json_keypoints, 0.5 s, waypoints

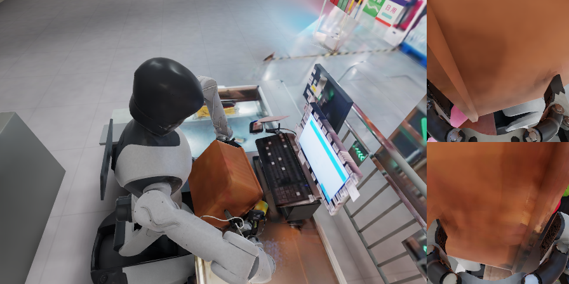R 303 -167 176, -15 99 -6, 83 9 -56, 121. L 275 95 165, -30 -95 -3, -74 21 64, 121. Camera 123 -588 1138, 12 65 -75, 99 -17 0
{"right": {"points": [320.6, -285.6, 183.1, 245.1, -173.2, 214.8, 361.1, -161.0, 136.3]}, "left": {"points": [310.4, 210.0, 168.1, 222.6, 110.5, 209.9, 326.6, 80.5, 120.1]}}

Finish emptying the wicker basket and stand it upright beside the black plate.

{"right": {"points": [320.0, -283.3, 194.4, 247.9, -169.9, 230.3, 362.5, -158.7, 149.7]}, "left": {"points": [310.3, 203.8, 182.9, 225.3, 103.3, 227.8, 327.9, 73.9, 136.3]}}
